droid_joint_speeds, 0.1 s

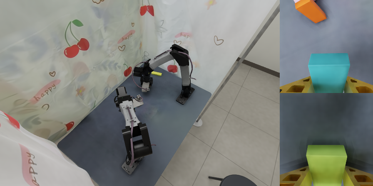R joints 28 108 67 -48 12 -95, 309 -185 13, 11 -18 -98, 84 54 0, 32. L joints -34 73 52 -48 13 77, 213 126 116, 17 -37 -91, -89 34 -31, 29. Camera -150 456 919, 39 -47 -79, -77 -64 0

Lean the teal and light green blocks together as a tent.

[0.00, 0.00, 0.00, 0.00, 0.00, 0.00, 0.79, 0.00, 0.00, 0.00, 0.00, 0.00, 0.00, 0.76]
